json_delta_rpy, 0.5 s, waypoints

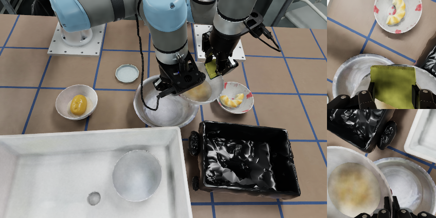R 495 96 270, -10 19 -98, 41 -89 -21, 7. L 429 207 298, -7 4 -100, 88 47 -4, 47. Camera 870 18 798, -50 6 -86, 1 100 6

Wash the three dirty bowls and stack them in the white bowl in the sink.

{"right": {"position": {"x": -0.1, "y": 0.1, "z": 0.1}, "rotation": {"roll": 0.0, "pitch": 0.1, "yaw": 0.0}, "grip": 0.00}, "left": {"position": {"x": 5.2, "y": -12.6, "z": -7.0}, "rotation": {"roll": -5.4, "pitch": -3.2, "yaw": -2.2}, "grip": 0.08}}
